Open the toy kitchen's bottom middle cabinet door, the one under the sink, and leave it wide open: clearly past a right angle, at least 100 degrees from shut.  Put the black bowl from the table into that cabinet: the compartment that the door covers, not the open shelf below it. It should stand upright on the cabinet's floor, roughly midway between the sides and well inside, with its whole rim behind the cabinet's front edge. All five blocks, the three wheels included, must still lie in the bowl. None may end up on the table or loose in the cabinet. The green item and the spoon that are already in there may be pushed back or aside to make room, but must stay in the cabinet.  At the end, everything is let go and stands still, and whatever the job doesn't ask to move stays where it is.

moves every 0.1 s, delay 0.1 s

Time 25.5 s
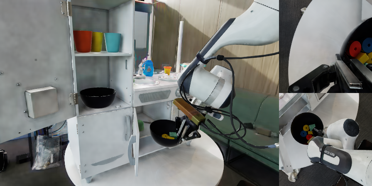C516 R545603410465593509451474583008e597462331

hold
R492501509
R484501519
R476502530
R471505536
R473507536500498500492
R473509538
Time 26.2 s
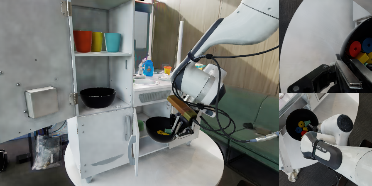C516 R538602417464593510453473584008e591463334

R473510539
R477509534501497500492
R476509536
R476509537501498501492
R475509540501498501492
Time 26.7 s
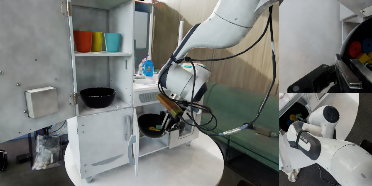C516 R528604431464593511452472583008e576468342

R475510543502498502492
R480510538501498501492
R484510532501498501492
R491507521500498501520
R495504512500498501520
